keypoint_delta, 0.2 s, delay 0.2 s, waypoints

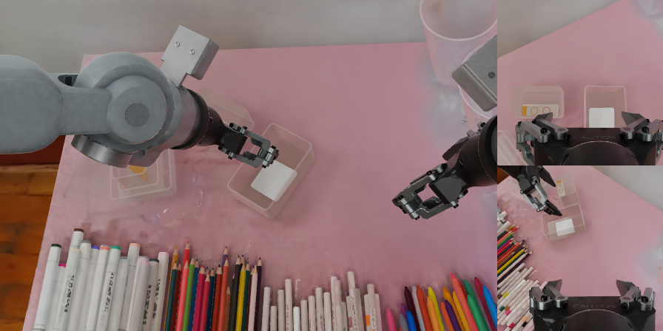R 34 707 279, -40 88 24, 74 16 66, 82. L -185 788 389, 20 94 28, 82 0 -57, 101. Camera 871, -21 89 40, 97 23 0

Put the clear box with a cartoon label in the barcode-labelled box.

R500500501496498496503501502 L450506515510492517509492515
